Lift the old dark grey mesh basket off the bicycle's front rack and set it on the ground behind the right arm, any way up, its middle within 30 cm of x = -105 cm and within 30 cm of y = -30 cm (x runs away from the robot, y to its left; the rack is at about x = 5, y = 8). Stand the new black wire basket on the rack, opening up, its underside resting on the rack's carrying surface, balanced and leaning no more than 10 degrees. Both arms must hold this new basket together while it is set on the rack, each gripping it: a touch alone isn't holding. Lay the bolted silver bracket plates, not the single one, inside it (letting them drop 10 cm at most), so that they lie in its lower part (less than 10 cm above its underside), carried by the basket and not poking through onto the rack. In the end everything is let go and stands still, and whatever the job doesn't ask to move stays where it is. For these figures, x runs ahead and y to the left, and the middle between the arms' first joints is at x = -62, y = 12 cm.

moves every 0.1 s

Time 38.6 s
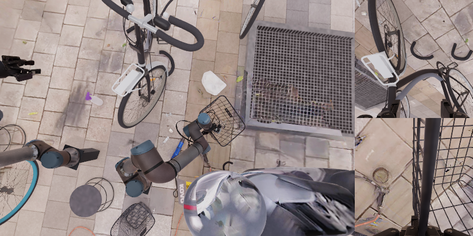C582 R566843269531592478578488561005 L334695337553574541433507574055

R470398544507469503495
R458380547508463502495
R467411534506473501495
R453392537507466500495
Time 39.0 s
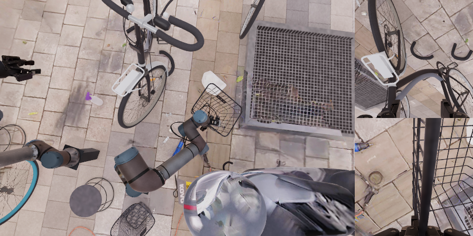C582 R558817280534594493559485579005 L334695337553574541433507574055

R438374537509460499495
R446396530507467499495
R430380529508461497495
R446412519506471497495
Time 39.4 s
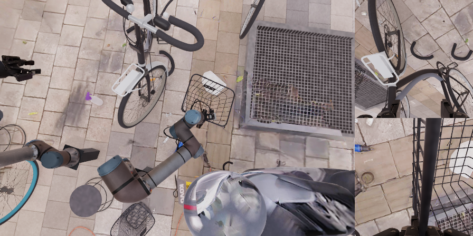C582 R544790287534594509534479592005 L334695337553574541433507574055

R430397517507465496495
R415384514508460493495
R428405510507467494495
R414395506508463492495
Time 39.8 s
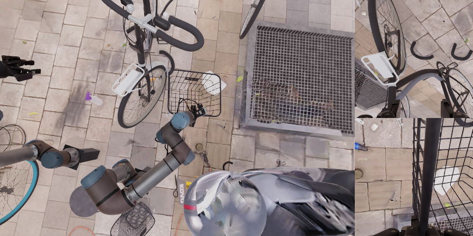C582 R527765291533591524505473596005 L334695337553574541433507574055

R403392500508461490495
R421415498506468492495
R410410493507466490495
R405412487507465489495
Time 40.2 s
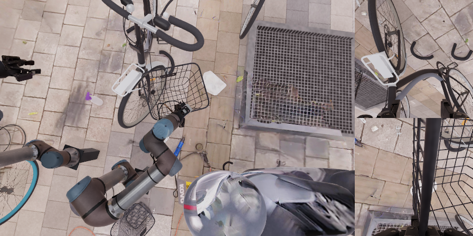C582 R507743290531587539475468592005 L334695337553574541433507574055

R424432489506472492495
R418431485507471490495
R418435482507472490495
R416437479507472489495
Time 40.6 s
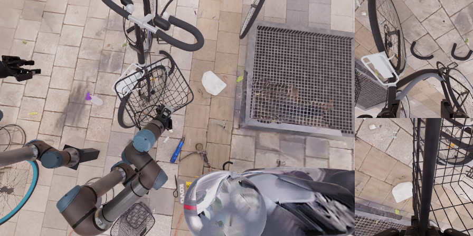C582 R487726287527582550452467581005 L334695337553574541433507574055

R420442479506474489495
R432453480505478491495
R449466485504484493495
R466478490503489496495
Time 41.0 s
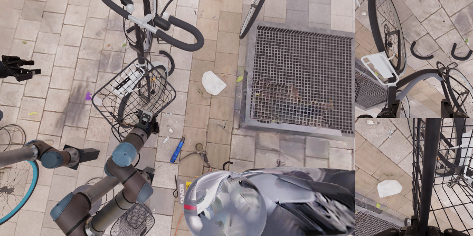C582 R471714282524578558435468569005 L334695337553574541433507574055

R480487495502494498495
R489493498501496499495
R494497500
R497498501
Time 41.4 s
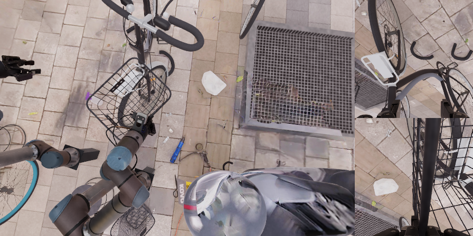C582 R468711281523577560432468566005 L334695337553574541433507574055

R498499501
hold
hold
hold
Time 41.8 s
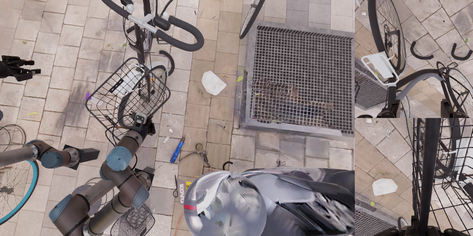C582 R467711281522576561431468565005 L334695337553574541433507574055

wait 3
R499499509
R491494532498496500495
R477490567496492500495
R457489602494488499495
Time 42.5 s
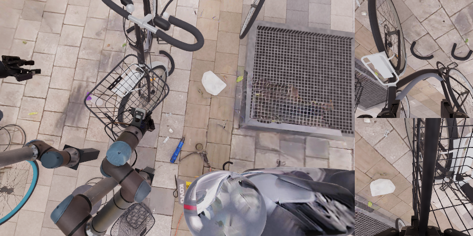C582 R465710288520577560429469564005 L334695337553574541433507574055

R435494628493485498495
R442497606494488498495
R432503604495489497495
R438506582497491498495
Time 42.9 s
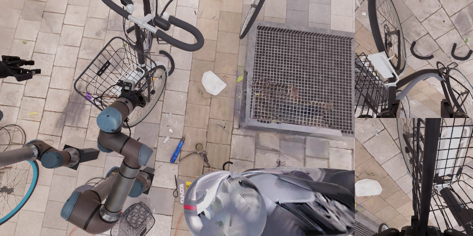C582 R451709314515580558422473557005 L334695337553574541433507574055

R453505558498494498495
R468504537499496499495
R482502520
R492500510
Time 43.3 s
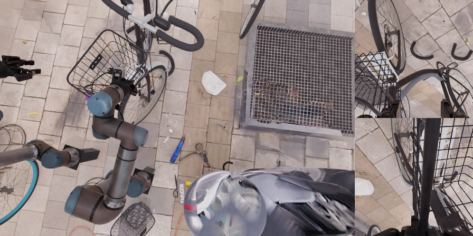C582 R442710326513581557420475554005 L334695337553574541433507574055

R496500505
R499499502
hold
hold
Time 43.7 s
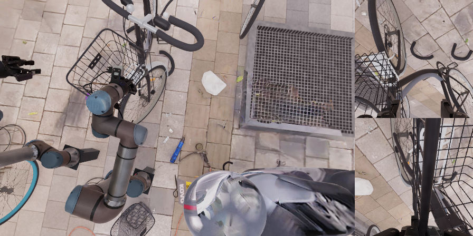C582 R441710327513581557420475554005 L334695337553574541433507574055

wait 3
L509500506499499500500
L533499522495496500500
L568500541490491500500
L605505556485486499500
L593505548487488500500
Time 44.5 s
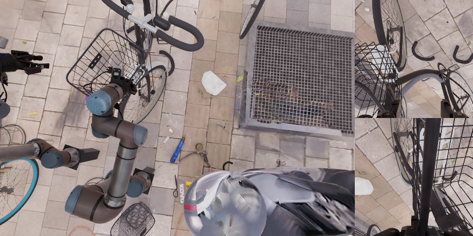C582 R442710326513581557420475554005 L347695345551577539428512569055

L612512548486486500500
L615516541488486500500
L603517532490487500500
L577514522493490500500
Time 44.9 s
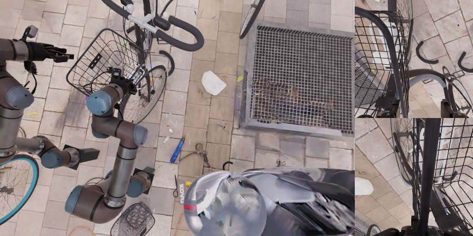C582 R442710326513581557420475554005 L372697356547581536421519559055

L549510512496494500500
L527506506498497500500
L514504503
L507502501
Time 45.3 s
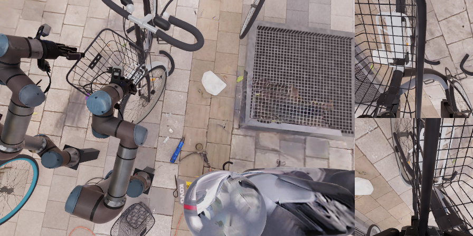C582 R442710326513581557420475554005 L381699358545582536419520555055

L504501501
hold
hold
hold
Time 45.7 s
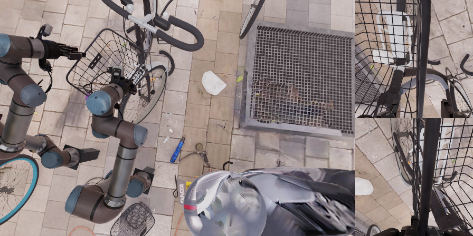C582 R442710326513581557420475554005 L382699358545582536419521555055

hold
hold
L501505502499500500478
L504510504499500500478
L507514506499500501478
